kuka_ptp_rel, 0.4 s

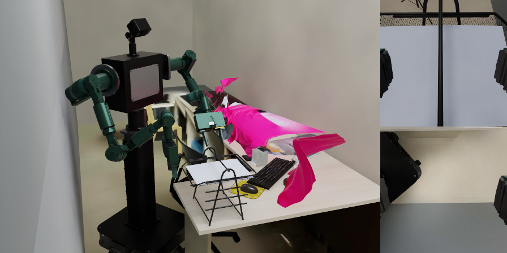R joints -61 74 69 -106 31 120 -5, 380 -226 260, 6 7 -100, 77 -63 0, 80. L joints 38 97 -38 -84 -14 81 -36, 493 -11 367, 55 -45 -71, -64 -77 0, 78. Camera 1326 -1482 1070, -52 78 -34, 83 56 0

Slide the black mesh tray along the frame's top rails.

R: PTP_REL {A1 0.05, A2 -0.08, A3 -0.04, A4 0.02, A5 0.16, A6 -0.12, A7 -0.30}
L: PTP_REL {A1 -0.77, A2 -0.97, A3 1.12, A4 -0.46, A5 -1.23, A6 0.10, A7 -1.44}
L: GRIP(76.9)
